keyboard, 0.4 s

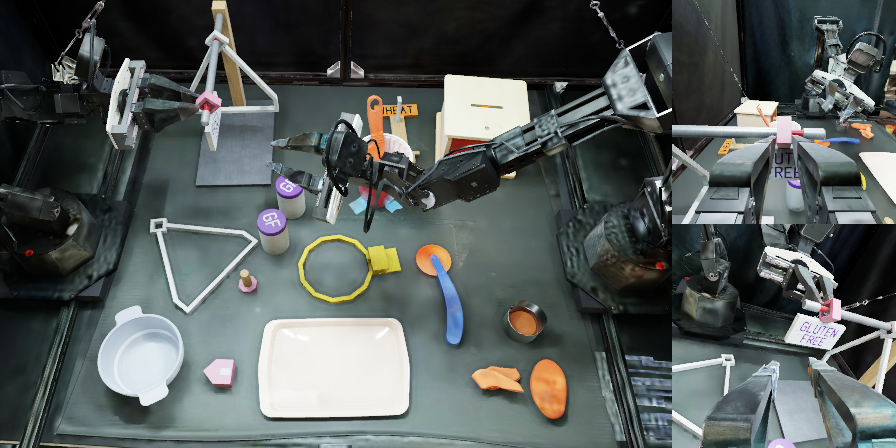R -83 590 476, -95 4 31, 27 -41 87, 22. L -211 578 565, 100 -2 2, 2 -3 -100, 13. Camera 812, 0 85 52, 100 0 0

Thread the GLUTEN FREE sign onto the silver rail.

L> w1 x13
